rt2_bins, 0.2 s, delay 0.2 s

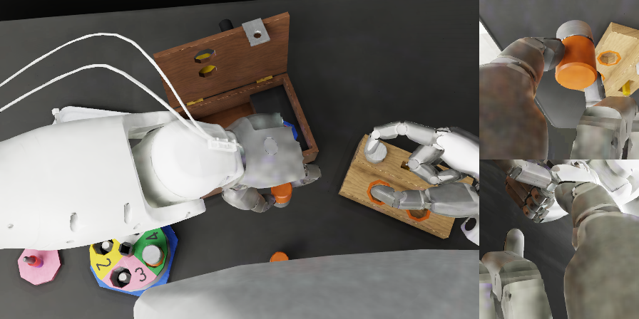R 348 -146 247, -2 95 -30, -100 0 5, 42, tips -51 -72 198, -48 -120 197, -22 -77 97, -3 -81 92, 17 -86 82. L 351 -33 178, -7 -9 -99, 51 -86 5, 25, tips -42 85 194, -42 118 194, -17 81 98, 1 83 91, 21 85 83. Camera 196 38 899, 27 -3 -96, -10 -99 0

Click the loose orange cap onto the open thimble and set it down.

0 129 128 129 128 127 128 138 128 128 128 128 128 128 128 128 128 128 128 128 128 128 128 127 120 88 134 122 134 255 128 128 128 128 128 128 128 128 128 128 128 128 128 128 128
